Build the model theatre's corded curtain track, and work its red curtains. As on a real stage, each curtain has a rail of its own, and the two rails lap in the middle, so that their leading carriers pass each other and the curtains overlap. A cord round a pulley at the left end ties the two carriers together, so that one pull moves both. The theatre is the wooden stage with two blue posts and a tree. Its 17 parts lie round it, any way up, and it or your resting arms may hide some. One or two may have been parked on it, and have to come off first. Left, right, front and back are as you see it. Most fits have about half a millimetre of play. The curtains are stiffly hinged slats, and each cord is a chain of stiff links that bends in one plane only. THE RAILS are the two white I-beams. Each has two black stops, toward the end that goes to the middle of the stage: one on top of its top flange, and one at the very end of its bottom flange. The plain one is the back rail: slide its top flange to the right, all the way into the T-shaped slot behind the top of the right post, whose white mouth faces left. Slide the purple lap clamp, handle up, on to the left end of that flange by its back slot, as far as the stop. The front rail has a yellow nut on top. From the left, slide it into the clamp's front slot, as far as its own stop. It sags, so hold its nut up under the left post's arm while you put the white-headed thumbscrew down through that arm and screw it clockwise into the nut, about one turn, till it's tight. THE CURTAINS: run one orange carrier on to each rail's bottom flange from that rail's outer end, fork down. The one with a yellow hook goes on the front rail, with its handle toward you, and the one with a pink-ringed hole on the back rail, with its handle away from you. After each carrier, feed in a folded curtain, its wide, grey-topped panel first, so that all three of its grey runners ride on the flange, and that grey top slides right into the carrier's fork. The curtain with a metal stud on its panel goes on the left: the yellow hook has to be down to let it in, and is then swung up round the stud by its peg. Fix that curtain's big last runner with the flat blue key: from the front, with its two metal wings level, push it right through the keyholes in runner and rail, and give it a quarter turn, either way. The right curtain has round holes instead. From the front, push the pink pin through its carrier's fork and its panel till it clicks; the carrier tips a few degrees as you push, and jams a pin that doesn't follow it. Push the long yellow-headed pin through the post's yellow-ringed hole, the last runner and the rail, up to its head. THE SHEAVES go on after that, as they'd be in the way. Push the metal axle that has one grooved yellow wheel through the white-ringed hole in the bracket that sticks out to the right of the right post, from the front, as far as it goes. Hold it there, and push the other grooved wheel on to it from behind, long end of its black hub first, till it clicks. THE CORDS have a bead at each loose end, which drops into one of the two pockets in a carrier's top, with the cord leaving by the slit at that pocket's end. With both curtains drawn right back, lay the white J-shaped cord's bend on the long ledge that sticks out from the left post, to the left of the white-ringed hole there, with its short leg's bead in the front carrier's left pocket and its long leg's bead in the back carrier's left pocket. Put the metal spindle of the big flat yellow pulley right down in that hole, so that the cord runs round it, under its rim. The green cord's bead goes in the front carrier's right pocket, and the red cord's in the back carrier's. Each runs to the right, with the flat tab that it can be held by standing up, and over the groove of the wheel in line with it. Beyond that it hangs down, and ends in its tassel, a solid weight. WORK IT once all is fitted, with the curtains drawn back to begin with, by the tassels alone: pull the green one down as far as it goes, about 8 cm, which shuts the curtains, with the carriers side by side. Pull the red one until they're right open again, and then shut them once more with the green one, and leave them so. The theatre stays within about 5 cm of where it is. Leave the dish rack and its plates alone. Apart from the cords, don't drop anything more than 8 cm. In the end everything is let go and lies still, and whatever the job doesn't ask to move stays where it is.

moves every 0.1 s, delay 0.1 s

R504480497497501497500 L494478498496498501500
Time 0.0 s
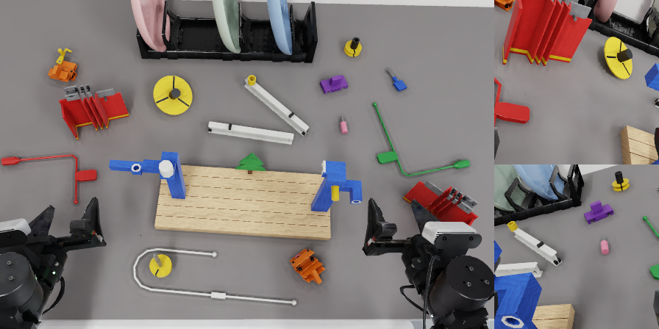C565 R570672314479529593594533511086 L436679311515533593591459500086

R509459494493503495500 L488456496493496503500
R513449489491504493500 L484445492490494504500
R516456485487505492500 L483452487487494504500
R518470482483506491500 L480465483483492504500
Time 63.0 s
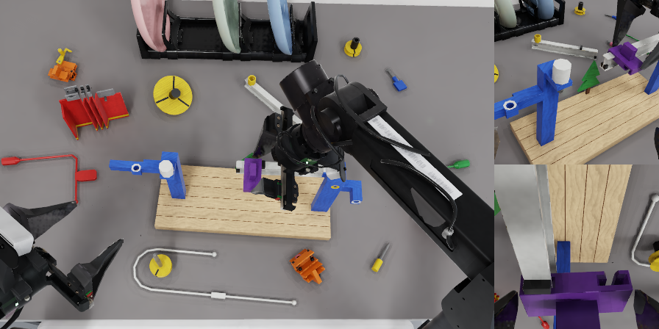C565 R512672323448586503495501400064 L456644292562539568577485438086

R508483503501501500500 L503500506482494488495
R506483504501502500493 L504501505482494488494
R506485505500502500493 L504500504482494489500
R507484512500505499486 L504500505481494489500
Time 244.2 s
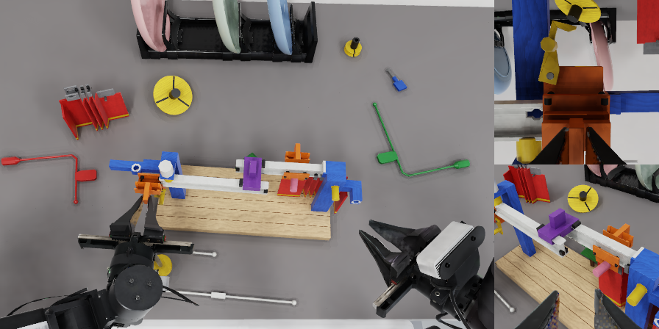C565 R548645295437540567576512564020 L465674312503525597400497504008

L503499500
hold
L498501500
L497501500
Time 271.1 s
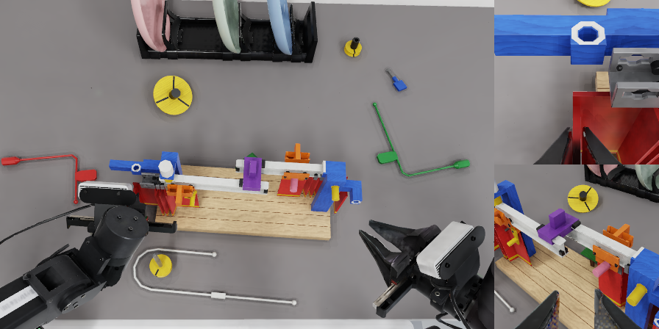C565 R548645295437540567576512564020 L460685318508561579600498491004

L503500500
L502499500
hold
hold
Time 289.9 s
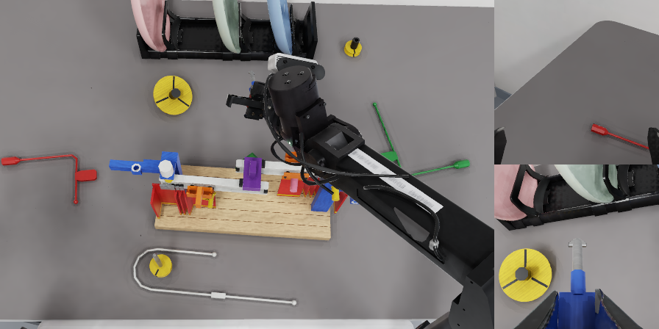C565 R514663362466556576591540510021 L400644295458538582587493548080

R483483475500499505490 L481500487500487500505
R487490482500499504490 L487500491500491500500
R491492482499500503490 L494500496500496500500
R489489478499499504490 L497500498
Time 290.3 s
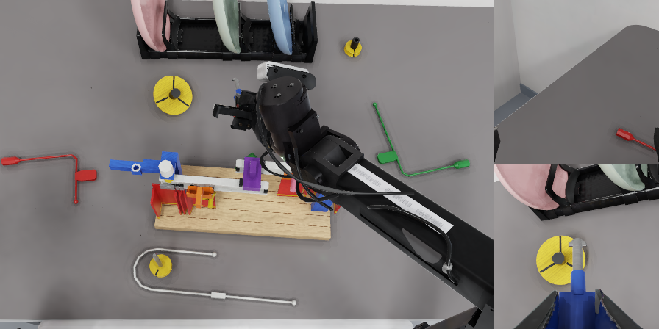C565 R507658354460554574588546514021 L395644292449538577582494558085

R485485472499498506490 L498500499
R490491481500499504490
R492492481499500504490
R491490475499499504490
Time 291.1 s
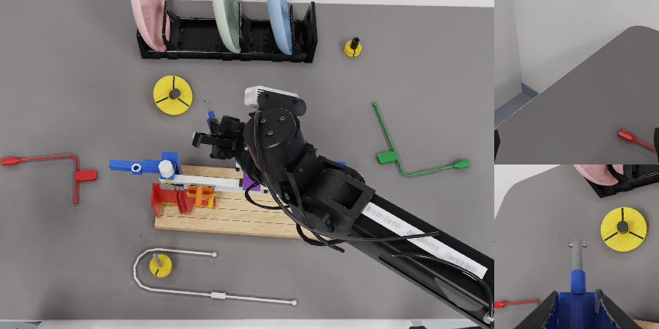C565 R497647336447548570579558520021 L395644292448538576581493558085

R492486468498498506490
R496491479499499504490
R497492480498500505490
R495491475497499506490
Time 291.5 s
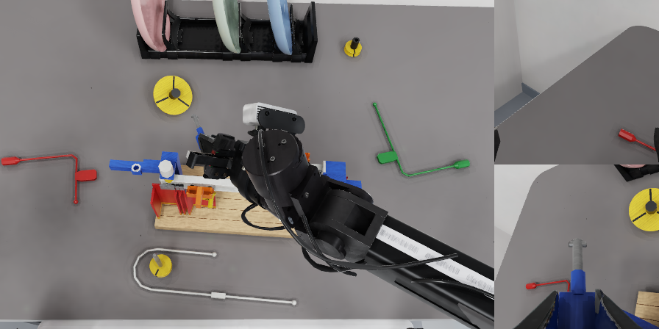C565 R494642326440545566573564522021 L395644292448538576581494558085

R492486470497498508490
R489484471497500511490
R487484473496501514490
R490488483497502511490
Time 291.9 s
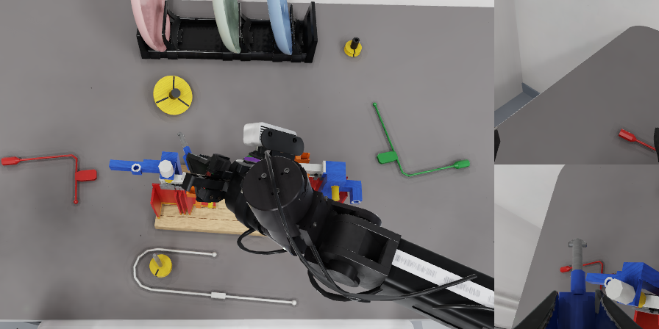C565 R489636315433540562564574521021 L395644292448538576581494558085

R486488490497504514490
R481486491496505517490
R477485492495506520490
R477485494495507520490
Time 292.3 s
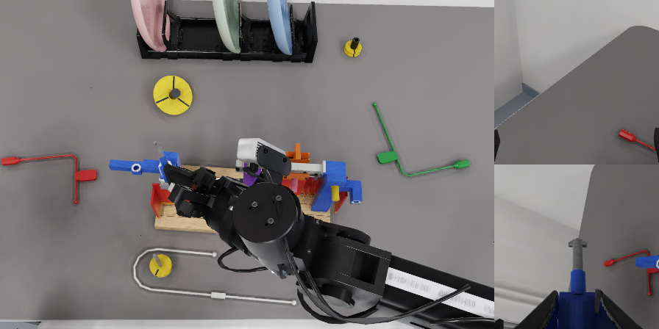C565 R482631309427529562549586516021 L395644292448538576581494558085

R478488494494507520490
R479490493493506520490
R478498493492507517490
R477506493491508512490
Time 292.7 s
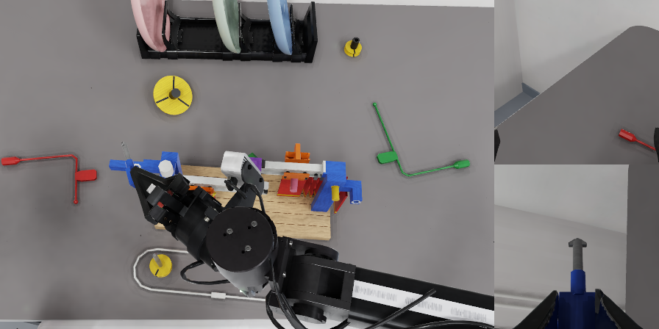C565 R473627305425516564527596507021 L395644292448538576581494558085

R479520496492509502490
R483526500494510494490
R490523503496508492490
R496527503498506487490
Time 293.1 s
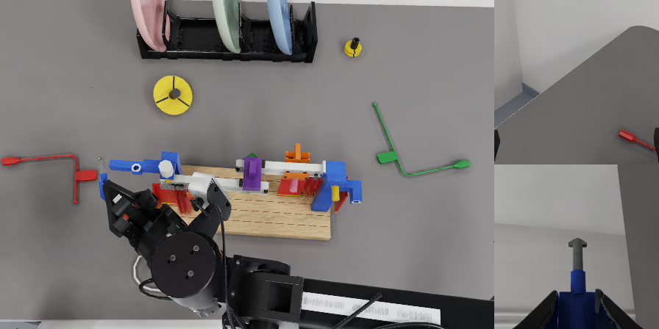C565 R464634303431521569526597496021 L395644292448538576581494558085

R499530505499506483490
R501536504500506479490
R503538503500506478490
R505535503501506477490
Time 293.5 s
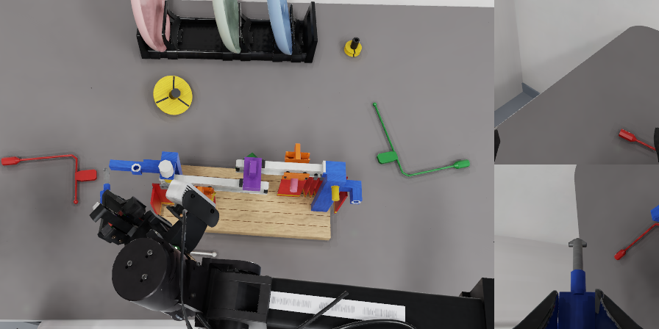C565 R463645304440536572544589492021 L395644292448538576581494558085

R507533503502506477490
R510531503503506477490
R511530502503505477490
R512527502504505477490
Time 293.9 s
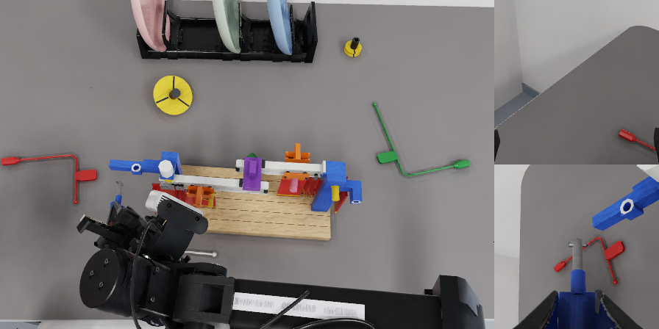C565 R464656304455549575566575490021 L395644292448538576581494558085

R513525502505504476490
R515522502505504476490
R516520502506503476490
R516518502506503477490
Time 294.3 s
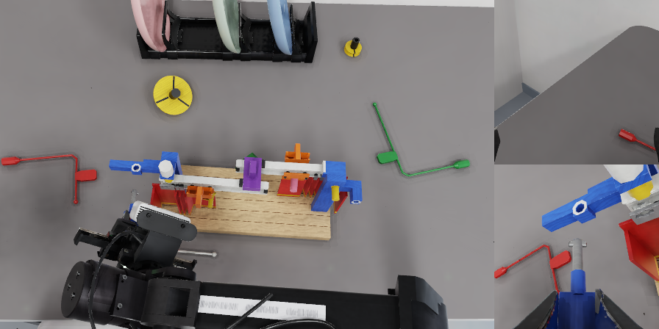C565 R467664304472557578583555490021 L395644292448538576581494558085

R515516502507502477490
R515512502507502478490
R514509502507501480490
R513506502506501482490
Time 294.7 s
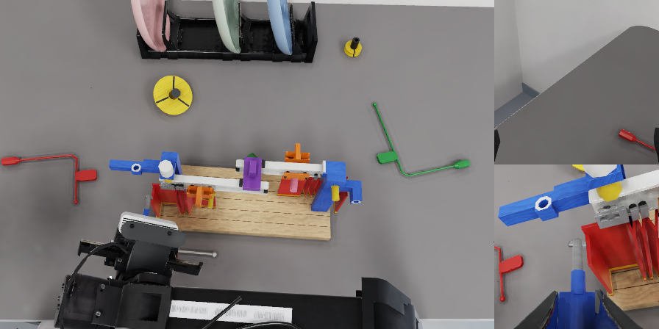C565 R470670304487558581594533491021 L395644292448538576581494558085

R512505502506501483490
R511504502507500483490
R510504501507500484490
R509502504506500487490
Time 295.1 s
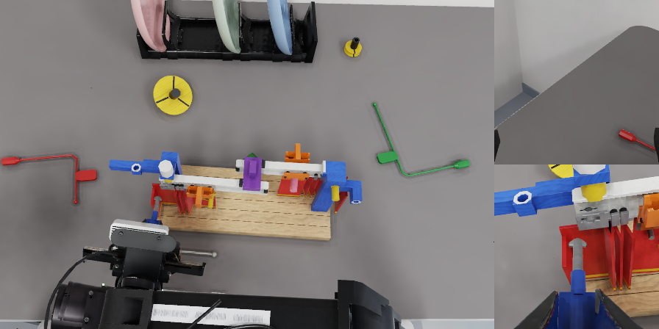C565 R473672304497556583598517492021 L395644292448538576581494558085

R508500507505500489490
R507498508504500492490
R506498508505500492490
R506499509505500491490
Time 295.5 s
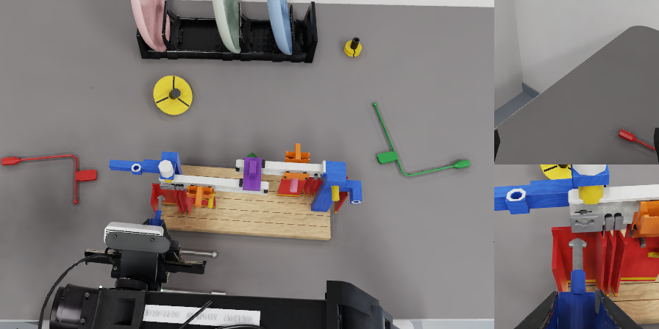C565 R473672305501554584599508494021 L395644292448538576581494558085

R506500507504500493490
R505499504504500495490
R504498503504500496490
R504498502503501496490
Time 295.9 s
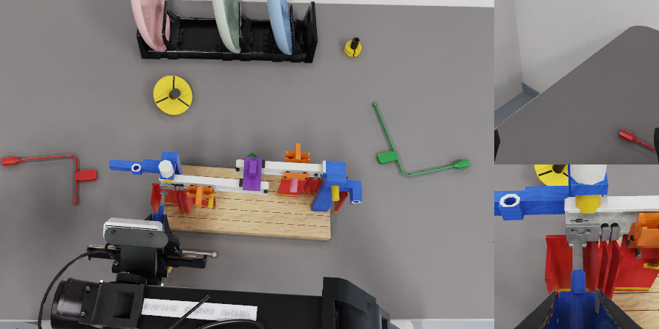C565 R474673307503553585600504494021 L395644292448538576581494558085

R504499502503501497490
R504499502503500497490
R503500501502500498490
R501499501
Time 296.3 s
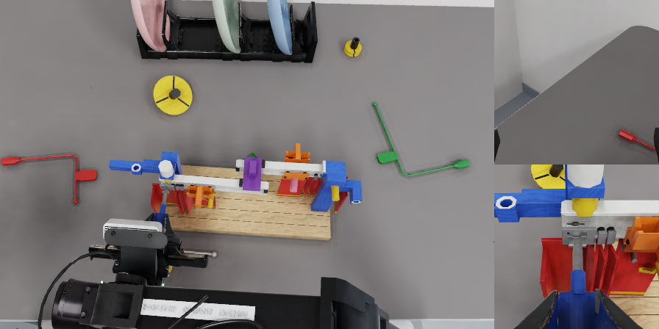C565 R475673307505551586600501494021 L395644292448538576581494558085

R501498501
hold
hold
hold
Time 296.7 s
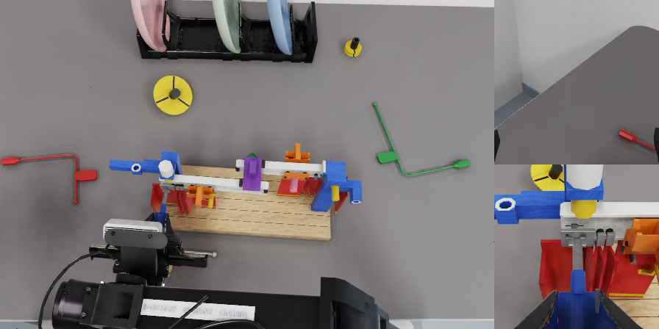C565 R475672307505551586600501494021 L395644292448538576581494558085

R500499501501499499490
R500499502503499499490
R500500503
R500501503
R500501504
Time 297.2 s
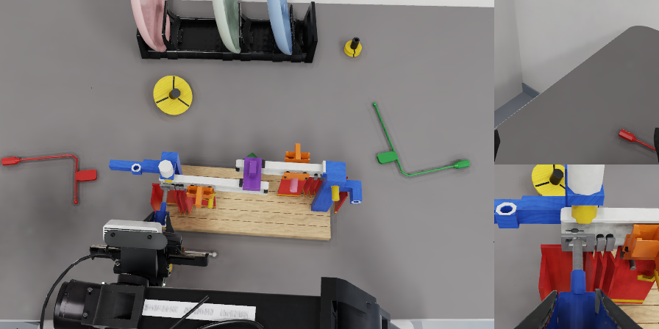C565 R475672308505549587600500494021 L395644292448538576581494558085

R500500504
R500500504
R500500504
R500500505
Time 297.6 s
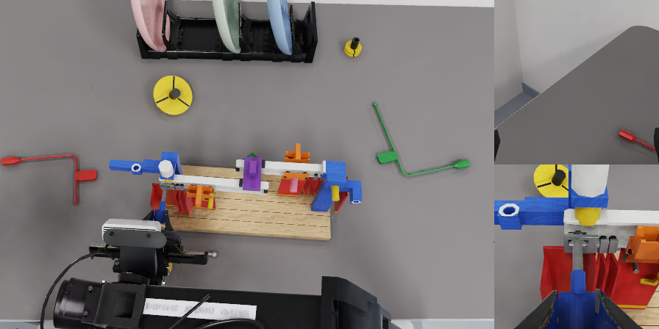C565 R475672308504548587600500495021 L395644292448538576581494558085

R501501507
R501501506
R501501506
R501500506
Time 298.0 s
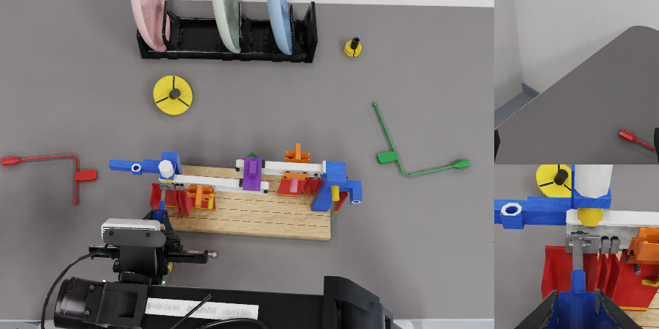C565 R474672308503549587600499497021 L395644292448538576581494558085

R501500506
R501501506
R501501506
R501500506
R502500505
R502500505
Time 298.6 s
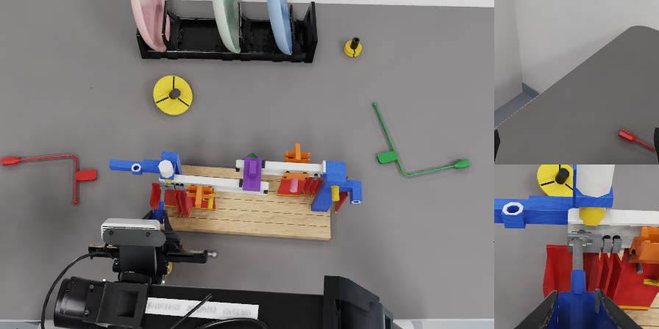C565 R474672308503549587600500497021 L395644292448538576581494558085

R502500505
R502500505
R502500505
R502499505
R502499502
R502499499
R502500496
R502499494
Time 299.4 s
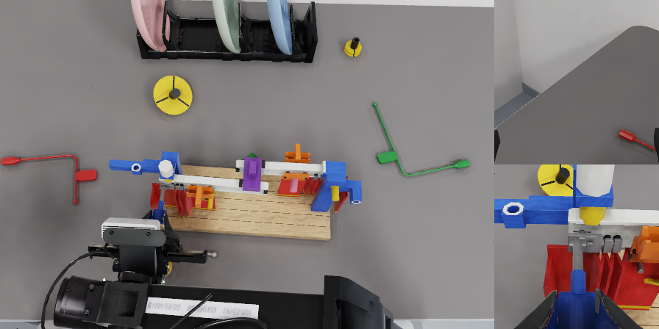C565 R474672308503549587600501496021 L395644292448538576581494558085

R501499493
R500500492
R499500492
R499500494
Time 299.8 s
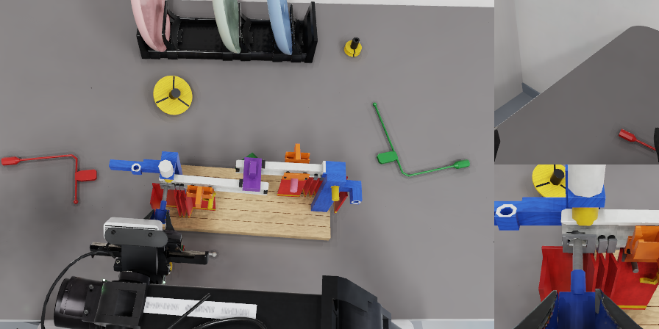C565 R475672308505549587600501494021 L395644292448538576581494558085

R499500495
R499499495
R499499494
R499500495
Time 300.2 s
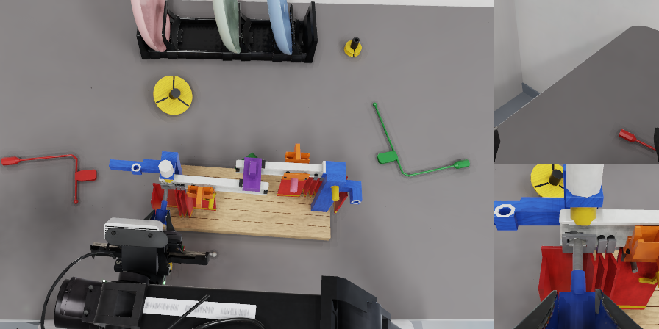C565 R475672308505548587600500494021 L395644292448538576581494558085

R499501496
R499502498
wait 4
R500502501
R500503502
R500503502
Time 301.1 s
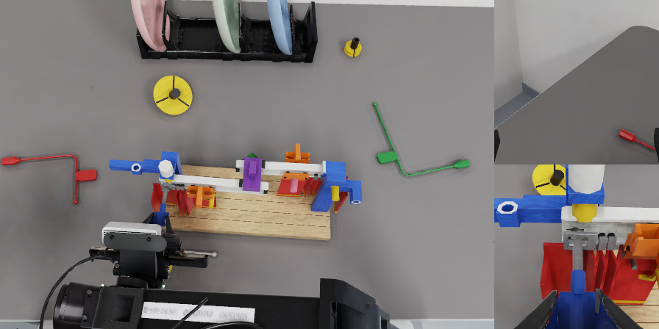C565 R475672307505548588600500495021 L395644292448538576581494558085

R501502501
R501502501
R501502501
hold
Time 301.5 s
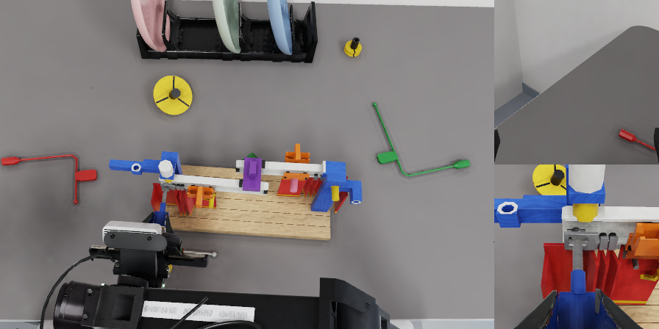C565 R475672308505548588600501494021 L395644292448538576581494558085

hold
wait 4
R500499501
R500499502
R500500503
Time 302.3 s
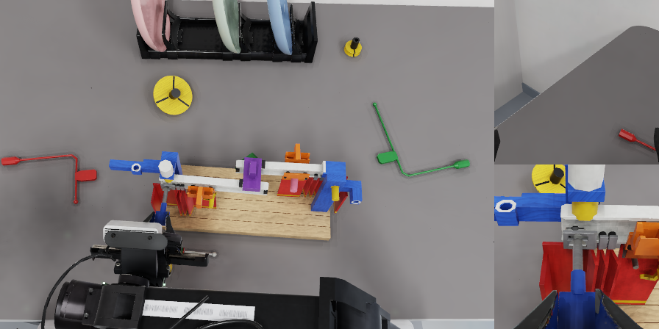C565 R475673308505548587600500494021 L395644292448538576581494558085

R500500503
R500500503
R500500503
R500500503
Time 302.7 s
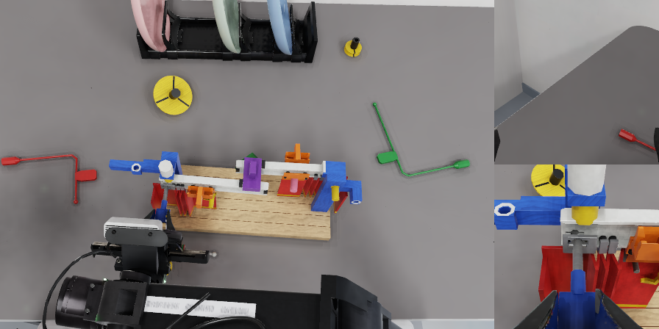C565 R475673309505548587600500494021 L395644292448538576581494558085

R500500501
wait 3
R500499501
R499499503
R499500504
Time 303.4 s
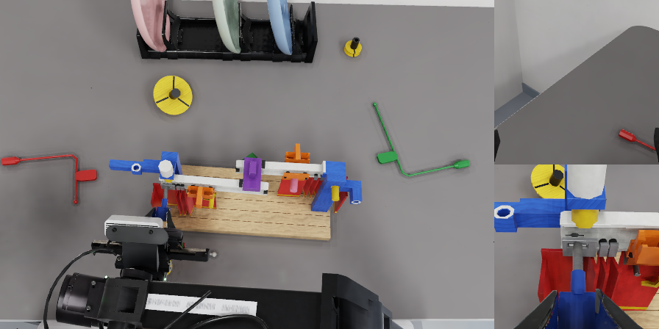C565 R475673310505549587600500495021 L395644292448538576581494558085

R499500504
R500500503
hold
hold
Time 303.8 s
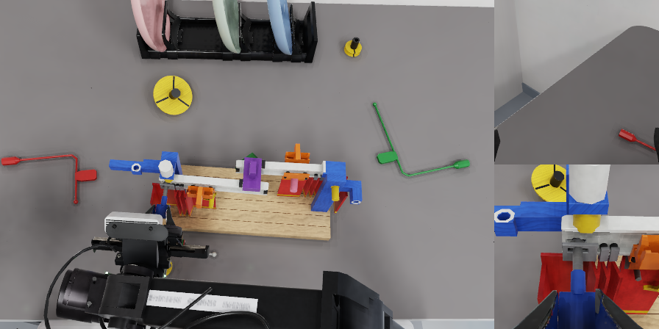C565 R475673311505549587600500495021 L395644292448538576581494558085

hold
hold
R500500502
R500499504
R500499504
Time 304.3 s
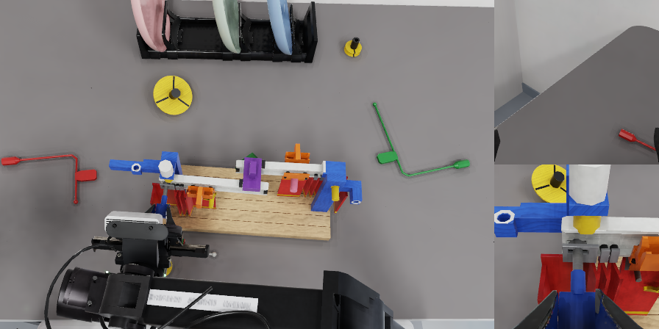C565 R475673311505548587600500495021 L395644292448538576581494558085

R500499504
R500499505
R500499505
R500500503
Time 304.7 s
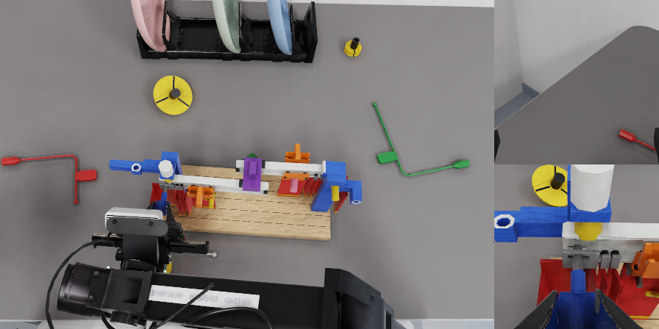C565 R475673313505549587600500495021 L395644292448538576581494558085

hold
hold
hold
R500499502
R500499503
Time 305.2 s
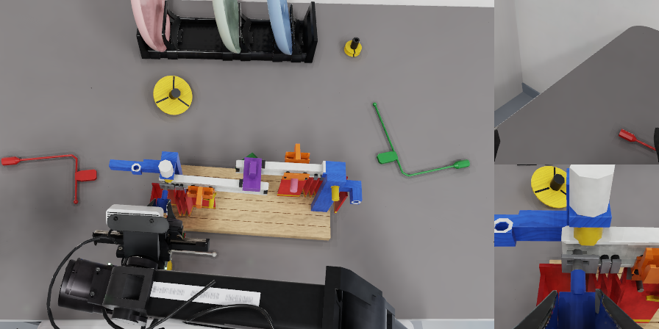C565 R475673313505549587600500495021 L395644292448538576581494558085

R500500504
R500500504
R500499504
R500500504
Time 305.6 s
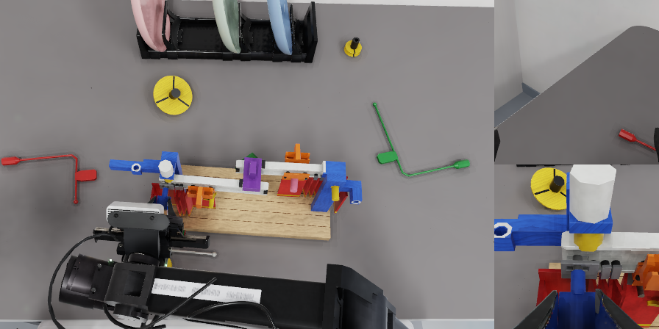C565 R475673315505548587600500495021 L395644292448538576581494558085

R500500502
hold
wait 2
R500499501500500507490
R500499500501500514490
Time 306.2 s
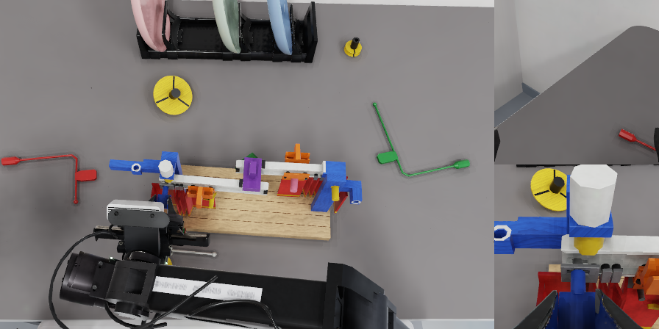C565 R475673315504548587600501495021 L395644292448538576581494558085

R499500500501500517490
R499499500501500517490
R499499500501500518490
R499499500501500518490
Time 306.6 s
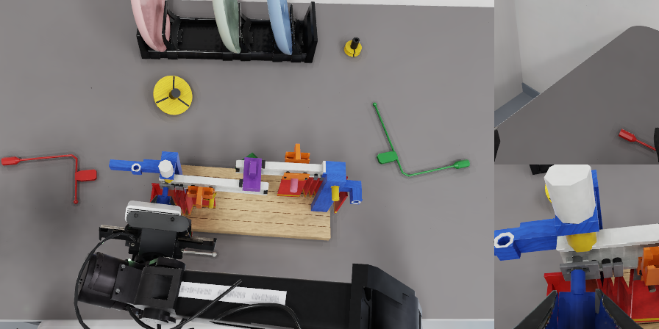C565 R476673315494547588598521495021 L395644292448538576581494558085

R499499500502500518490
R499499500502500518490
R499499500502500518490
R499499501501500518490
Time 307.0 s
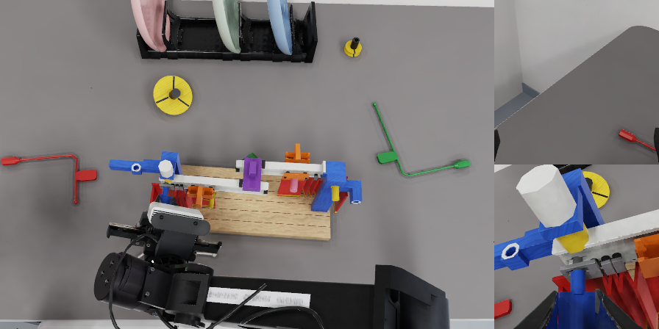C565 R476674315483543589590543496021 L395644292448538576581494558085

R499499501501500518490
R499499500501500518490
R499499500501500519490
R499499500501500519490
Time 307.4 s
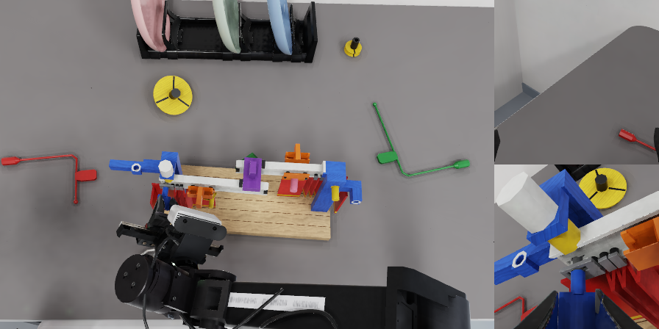C565 R477674315474537589579562497021 L395644292448538576581494558085

R499499500502500519490
R499499500502500519490
R499499500501500519490
R499499500501499519490
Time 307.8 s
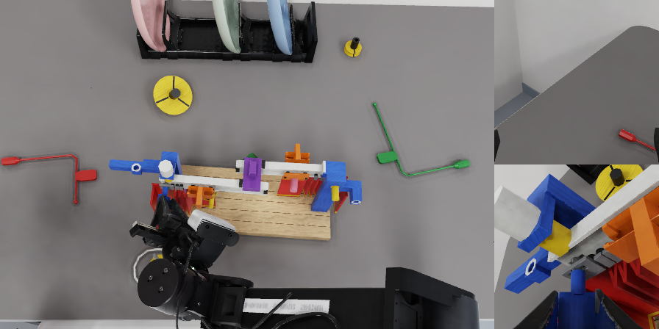C565 R477675315466528590562578499021 L395644292448538576581494558085

R499498500501499518490
R499498500501500518490
R499498500501500519490
R499498500502500520490
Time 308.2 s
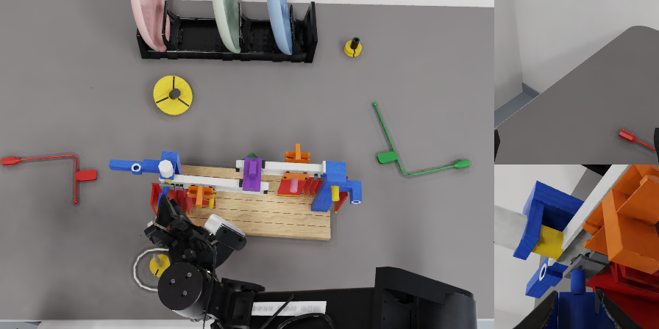C565 R477675315461519590543590500021 L395644292448538576581494558085

R499498500502500520490
R499498500501500519490
R499498500501499519490
R499498500501499520490
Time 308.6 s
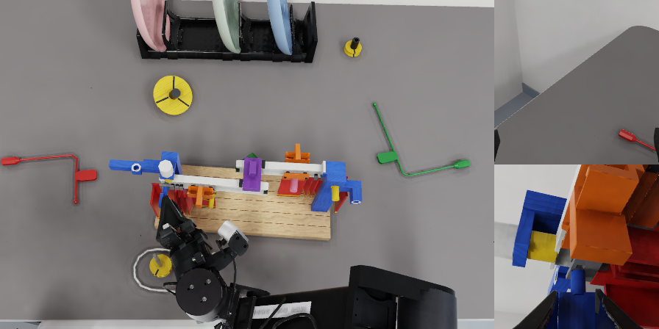C565 R477676315458508590522598501021 L395644292448538576581494558085

R499498499502499520490
R499498499502499519490
R499497499501499513490
R499497499500499506490
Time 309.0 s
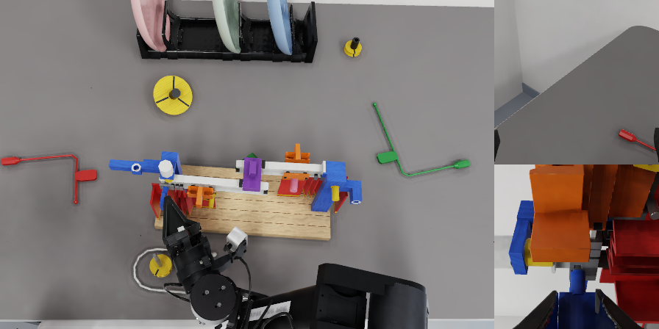C565 R477677315457498590500600503021 L395644292448538576581494558085

R498497499
R499498499
R499498500
R499497500
R499498499
R499498500
R499498500
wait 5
R499498500501500501516
R500498500501500501516
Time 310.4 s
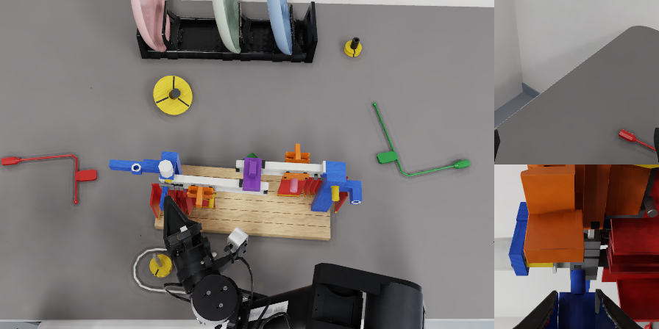C565 R477677315457497590497600502022 L395644292448538576581494558085

R500499500500500500513
R500506500499500497500
R499506500499500497500
R500504500
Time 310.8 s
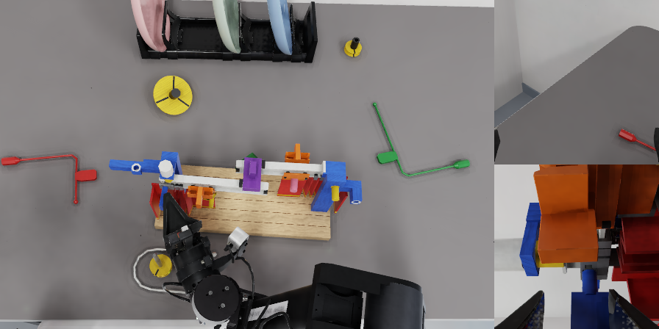C565 R476675315457495590495600503036 L395644292448538576581494558085

R500503500
R500502500 L512500508500508500500
R501501500 L524500516500516499500
R503501494499500499500 L532501519500520499500
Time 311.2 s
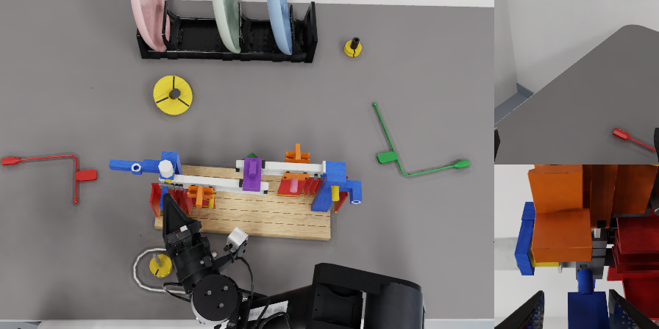C565 R476676315457496590496600503036 L397644293453538579584493554085

R505500487 L534501518499521499500
R504497486499502496500 L534502515499520499500
R501495487498502493500 L534502512500520499500
R499492488497504489493 L535502509500519499500
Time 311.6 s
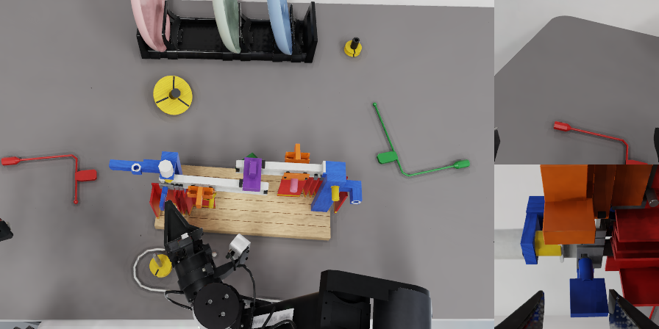C565 R477675311458498591499600501036 L409644300477539589596492528085

R496490488496504487493 L537502508500521500500
R500487486497505484491 L536502505499520500500
R505486486498506481494 L537502503499520499500
R507492490499505479495 L537501500500520499500
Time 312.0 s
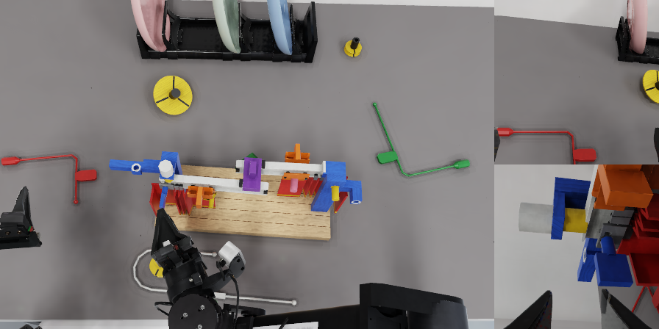C565 R476670306462508592515599498026 L423644302502538592600492501085

R508499495500504478500 L535501497500519499500
R507506499500503478500 L536501494500520499500
R506508502501502478500 L538501492500521499500
R506510504501502479500 L524501494499513500500
